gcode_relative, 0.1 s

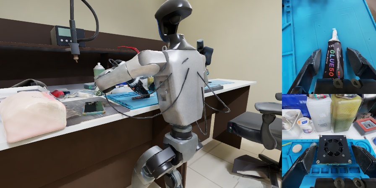R 345 -208 33, 86 -3 -51, -4 -100 0, 78. L 207 -5 22, -15 -66 -74, -97 24 -1, 55. Camera -399 493 191, 77 -60 -21, -61 -79 0

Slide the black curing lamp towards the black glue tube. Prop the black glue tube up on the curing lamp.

T1 G91 G1 X0.2 Y0.1 Z-1.2 A0.0 B0.0 C0.0 S77.1
T2 G91 G1 X0.1 Y0.0 Z-1.4 A0.0 B0.0 C0.0 S54.1
